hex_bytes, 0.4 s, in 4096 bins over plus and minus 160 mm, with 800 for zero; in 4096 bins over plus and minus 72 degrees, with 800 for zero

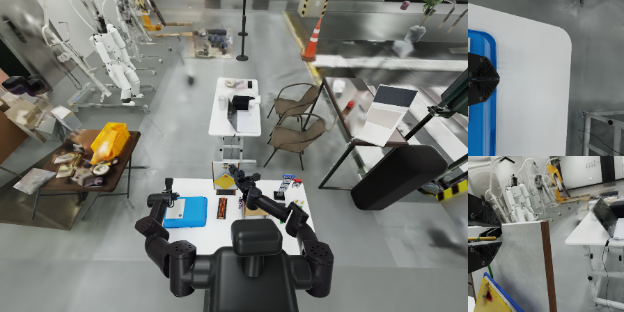R -5 1087 754, -44 38 82, -1 91 -42, 19. L -419 1308 645, -2 86 51, 100 0 4, 0. Camera 1420, 1 79 62, 100 -2 0

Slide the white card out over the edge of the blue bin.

81C8655B381A7F47F0BF87967F687B7F87FD80DFFF
